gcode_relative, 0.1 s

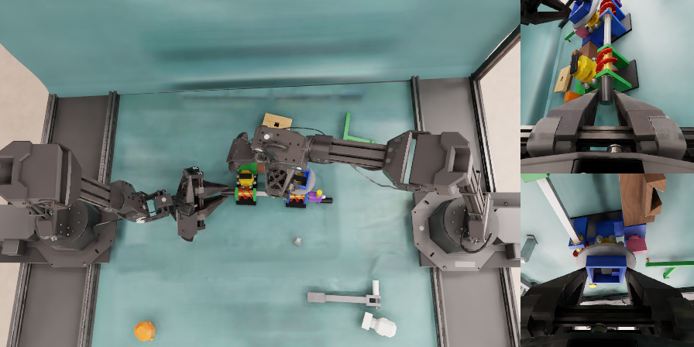R 110 -79 96, -10 -40 -91, 97 -25 1, 45. L 81 99 54, 29 -88 -37, -75 3 -66, 16. Camera -159 -6 1039, 28 2 -96, 1 -100 -1

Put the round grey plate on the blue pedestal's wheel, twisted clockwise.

T1 G91 G1 X-0.1 Y0.5 Z0.0 A0.0 B-0.1 C4.0 S23.7
T2 G91 G1 X0.0 Y0.0 Z0.0 A0.0 B0.0 C0.0 S0.0
